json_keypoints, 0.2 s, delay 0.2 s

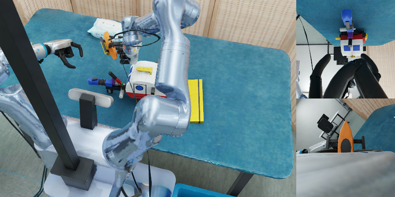R 425 77 251, 29 95 -12, 60 -28 -75, 27, tips -7 98 113, -25 119 141, -25 80 84, -39 82 69, -57 80 62. L 373 214 187, -1 -86 -52, 100 -2 1, 60, tips 32 85 126, 56 134 144, 46 80 85, 53 84 62, 67 80 48. Camera -353 -277 1058, 57 15 -80, 27 -96 1
{"right": {"points": [390.1, -36.6, 265.7, 410.9, 83.9, 269.0, 438.9, 70.8, 233.7], "thumb": [-7.3, 97.6, 113.4], "index": [-24.8, 118.7, 140.5], "middle": [-24.6, 80.5, 83.6], "ring": [-39.2, 82.0, 69.1], "little": [-56.7, 80.0, 61.6]}, "left": {"points": [374.3, 316.8, 248.5, 413.4, 213.4, 186.9, 333.0, 214.7, 186.2], "thumb": [32.3, 85.1, 125.8], "index": [56.5, 133.9, 144.0], "middle": [46.2, 79.9, 84.7], "ring": [53.1, 84.2, 61.8], "little": [66.8, 80.2, 48.3]}}

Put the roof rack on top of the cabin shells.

{"right": {"points": [416.2, -63.2, 290.8, 426.4, 54.3, 266.5, 441.9, 48.9, 255.0], "thumb": [-7.4, 97.4, 113.7]}, "left": {"points": [374.5, 316.9, 248.5, 417.6, 213.4, 187.0, 329.1, 214.9, 186.2], "thumb": [32.0, 85.6, 125.3], "index": [56.5, 133.0, 143.9]}}
